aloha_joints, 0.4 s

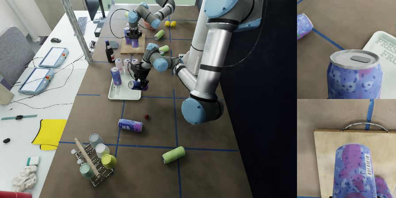R joints 39 -38 83 -120 98 -40, 557 -199 143, 5 -45 -89, 100 8 2, 66. L joints -38 -102 -115 -90 -90 -98, 487 389 133, 35 24 -90, 59 -81 1, 66. Camera 379 1110 1009, 2 -57 -82, -100 -3 -1
[-0.657, -1.772, -2.003, -1.574, -1.573, -1.719, 0.75, 0.687, -0.657, 1.454, -2.092, 1.704, -0.706, 0.75]

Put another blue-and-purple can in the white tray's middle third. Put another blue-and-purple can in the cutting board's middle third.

[-0.431, -1.800, -1.817, -2.029, -0.813, -1.387, 0.28, 0.502, -0.898, 1.744, -2.123, 1.104, -1.052, 0.29]
